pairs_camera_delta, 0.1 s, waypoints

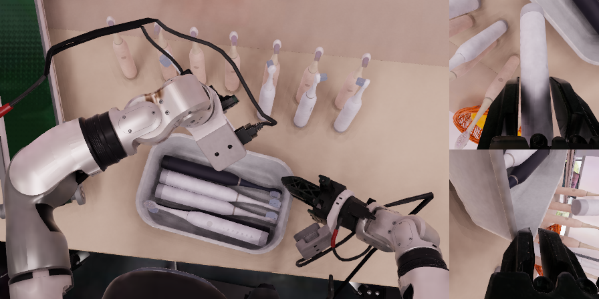R 101 54 916, -78 -38 50, -32 -44 -84, 6. L -19 -55 851, 18 1 98, -85 50 15, 24. Camera 972, 0 -28 -96

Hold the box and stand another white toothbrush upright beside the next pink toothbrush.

R: position x=+2 y=+3 z=+3 rotation rx=-1.3 ry=+1.5 rz=+0.0 grip=+2 | L: position x=+4 y=-15 z=+1 rotation rx=+5.4 ry=-1.9 rz=+5.5 grip=-24
